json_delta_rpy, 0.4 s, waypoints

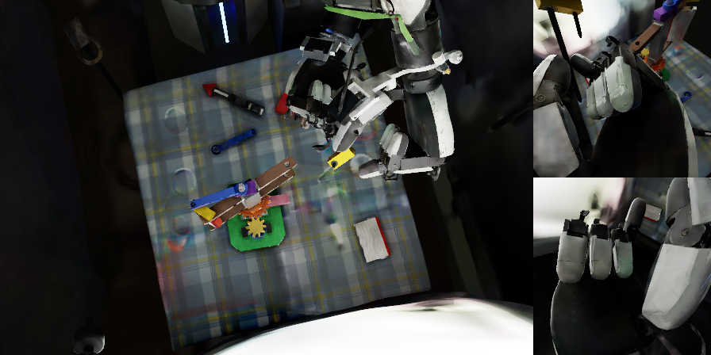R 514 110 318, -2 -55 -83, -79 -50 35, 31, tips 39 104 72, 40 47 77, 22 77 8, 37 76 -6, 51 75 -20. L 458 132 233, 90 41 -14, 28 -81 -51, 3, tips 44 -82 64, 42 -51 66, 27 -70 9, 41 -69 -5, 55 -66 -17. Camera 666 -52 1104, -19 5 -98, 23 97 0

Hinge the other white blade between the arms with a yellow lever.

{"right": {"position": {"x": -0.1, "y": 0.1, "z": 0.0}, "grip": 0.40, "thumb": {"thumb_x": 0.0, "thumb_y": -0.3, "thumb_z": -0.1}, "index": {"index_x": 0.0, "index_y": 0.7, "index_z": -0.2}}, "left": {"position": {"x": -0.4, "y": 0.6, "z": 0.8}, "rotation": {"roll": 0.1, "pitch": -0.2, "yaw": 0.1}, "grip": 0.00, "thumb": {"thumb_x": 0.0, "thumb_y": -0.1, "thumb_z": 0.0}, "index": {"index_x": 0.1, "index_y": 0.6, "index_z": 0.3}}}
